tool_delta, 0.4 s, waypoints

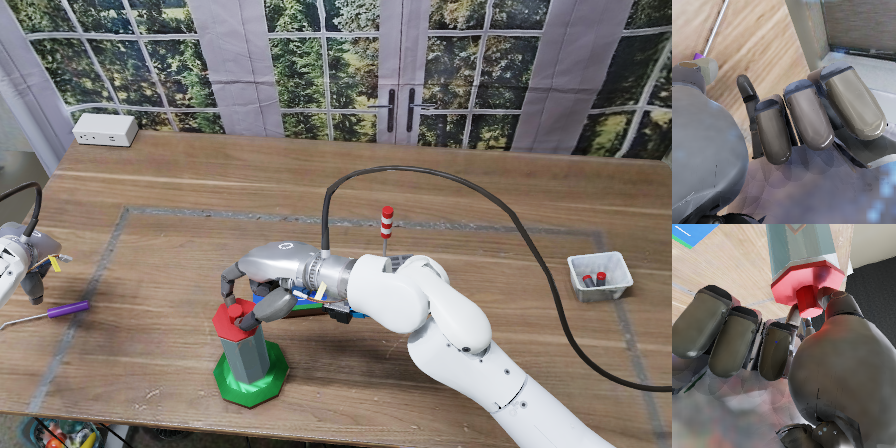R -146 675 398, -48 85 -20, 41 1 -91, 19, tips -55 -148 230, -54 -177 230, -27 -144 133, -6 -146 124, 10 -148 125. L -532 784 511, -51 85 -16, -29 0 96, 21, tips -60 149 221, -59 178 222, -29 150 123, -9 152 120, 9 156 115. Camera 878, 0 76 65, 100 0 0

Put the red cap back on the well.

R501500500500500500521t495509502i496490503r500500500l500500500 L500500499500500500502
